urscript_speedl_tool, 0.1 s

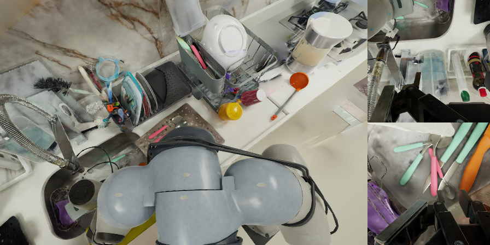R -369 862 39, -24 97 -1, 97 24 -7, 28. L -450 420 -57, -29 88 38, -83 -3 -56, 88. Camera 1014, 0 90 44, 100 0 0

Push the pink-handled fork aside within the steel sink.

speedl(in_tool([-0.061, -0.045, 0.073, -0.20, -0.09, 0.02]), a=5) # right
rq_move(173) # right
speedl(in_tool([0.000, 0.000, 0.000, 0.00, 0.00, 0.00]), a=5) # left
rq_move(1) # left
